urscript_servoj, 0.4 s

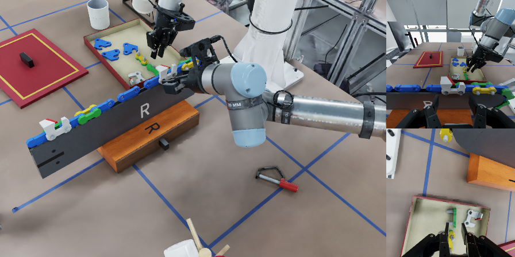R joints 10 -86 123 -79 79 -13, 283 -235 77, 31 3 -95, 94 9 31, 33. L joints -35 -122 -86 -165 -123 -7, 412 14 204, 0 -82 -57, -100 0 0, 72. Camera 936 621 904, -47 -46 -75, -75 66 7
servoj([0.1747, -1.4926, 2.1422, -1.3787, 1.3831, -0.2287]) # right
rq_move(160) # right
servoj([-0.6080, -2.1279, -1.5073, -2.8854, -2.1414, -0.1196]) # left
rq_move(46) # left

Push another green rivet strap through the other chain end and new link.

servoj([0.1806, -1.4737, 2.0882, -1.3509, 1.3791, -0.2327]) # right
rq_move(202) # right
servoj([-0.6086, -2.1023, -1.5402, -2.9124, -2.1115, -0.3367]) # left
